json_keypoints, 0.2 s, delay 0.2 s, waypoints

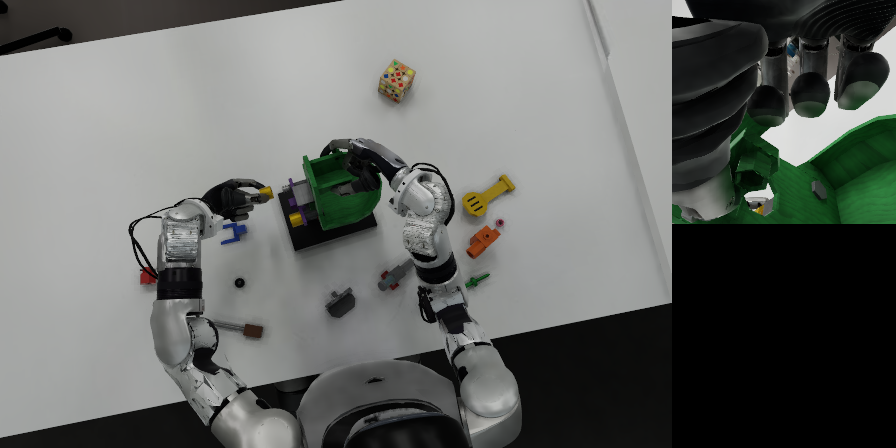R 373 2 216, -7 84 -54, -99 -10 -2, 49, tips -11 -71 135, -12 -133 134, 2 -77 89, 16 -82 84, 33 -86 75. L 389 122 127, -5 -99 -12, 65 6 -76, 21, tips -4 79 133, -6 113 132, 3 80 84, 18 83 80, 32 84 73. Camera 136 38 864, 24 -4 -97, -17 -99 0
{"right": {"points": [382.0, -98.3, 281.2, 407.5, 5.8, 217.0, 338.6, -1.1, 215.9], "thumb": [-10.9, -70.9, 135.0], "index": [-12.4, -133.1, 133.6], "middle": [2.3, -77.4, 89.0], "ring": [16.2, -81.6, 83.8], "little": [32.9, -86.5, 74.9]}, "left": {"points": [395.2, 241.2, 141.8, 402.8, 123.5, 111.6, 375.9, 121.0, 143.0], "thumb": [-4.2, 78.7, 132.6], "index": [-6.5, 113.4, 131.7], "middle": [3.4, 79.6, 83.9], "ring": [17.8, 83.0, 80.2], "little": [32.0, 83.8, 73.4]}}

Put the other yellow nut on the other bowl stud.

{"right": {"points": [382.6, -97.8, 281.7, 399.9, 5.7, 217.3, 345.3, -0.3, 216.5], "thumb": [-10.9, -70.5, 135.1], "index": [-12.1, -131.6, 133.7], "ring": [16.1, -81.6, 83.7]}, "left": {"points": [396.1, 237.2, 139.0, 398.8, 119.3, 113.2, 382.3, 117.4, 132.9], "thumb": [-4.3, 78.3, 132.8]}}
